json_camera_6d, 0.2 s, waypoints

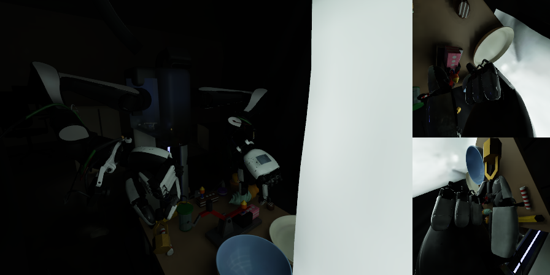R -95 164 393, 24 94 25, -96 27 -7, 15, tips 49 88 59, 51 48 65, 27 74 -2, 39 71 -18, 48 69 -36. L 151 193 605, -33 94 -5, 64 18 -75, 43, tips 33 -113 65, 36 -37 73, 25 -74 9, 40 -72 -4, 57 -69 -15. Camera 411, 0 -97 -25
{"right": {"position": [-0.095, 0.164, 0.393], "rotation": [0.128, 0.220, -0.967, -0.961, 0.267, -0.067], "gripper": 0.015, "thumb": [0.049, 0.088, 0.059], "index": [0.051, 0.048, 0.065], "middle": [0.027, 0.074, -0.002], "ring": [0.039, 0.071, -0.018], "little": [0.048, 0.069, -0.036]}, "left": {"position": [0.151, 0.193, 0.605], "rotation": [0.697, 0.272, 0.663, 0.639, 0.184, -0.747], "gripper": 0.043, "thumb": [0.033, -0.113, 0.065], "index": [0.036, -0.037, 0.073], "middle": [0.025, -0.074, 0.009], "ring": [0.040, -0.072, -0.004], "little": [0.057, -0.069, -0.015]}}

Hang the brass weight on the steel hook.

{"right": {"position": [-0.094, 0.156, 0.393], "rotation": [-0.109, 0.386, -0.916, -0.950, 0.230, 0.210], "gripper": 0.000, "thumb": [0.049, 0.088, 0.059], "index": [0.051, 0.048, 0.065], "middle": [0.027, 0.074, -0.002], "ring": [0.039, 0.071, -0.018], "little": [0.048, 0.069, -0.036]}, "left": {"position": [0.152, 0.192, 0.605], "rotation": [0.694, 0.265, 0.670, 0.645, 0.184, -0.741], "gripper": 0.049, "thumb": [0.033, -0.112, 0.065], "index": [0.036, -0.038, 0.073], "middle": [0.025, -0.074, 0.009], "ring": [0.040, -0.072, -0.004], "little": [0.057, -0.069, -0.015]}}
